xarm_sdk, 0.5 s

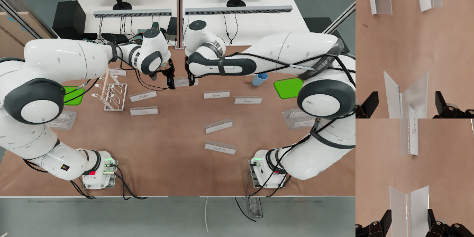R 471 -51 212, -1 -1 -100, -100 -6 1, 60. L 464 52 200, 1 -21 -98, 100 6 -1, 89. Camera -53 22 936, 35 1 -94, -1 -100 -1
right.set_servo_cartesian([470.7, -51.2, 211.5, 179.6, -0.3, -86.5])
right.set_gripper_position(577)
left.set_servo_cartesian([464.0, 52.3, 199.8, -179.7, 12.1, 93.3])
left.set_gripper_position(850)

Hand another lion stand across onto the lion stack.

right.set_servo_cartesian([471.9, -50.5, 211.0, 179.5, 0.0, -86.6])
right.set_gripper_position(200)
left.set_servo_cartesian([464.5, 53.5, 200.6, -179.8, 12.1, 93.3])
left.set_gripper_position(849)
